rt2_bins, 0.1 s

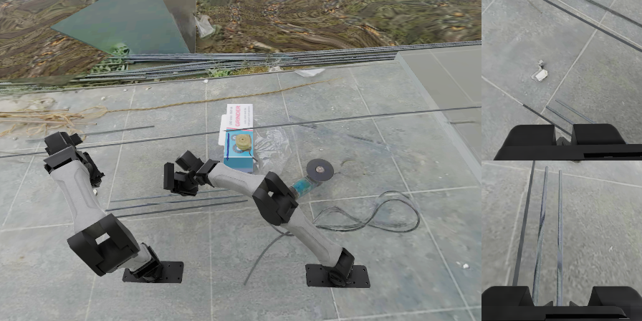R 296 241 14, 2 69 -72, 98 13 15, 22. L 222 485 192, 39 33 -86, 64 -77 0, 0. Camera -198 -22 946, 57 4 -82, 3 -100 -3

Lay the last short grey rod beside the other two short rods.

0 127 127 134 128 128 128 180 128 128 128 128 128 128 255
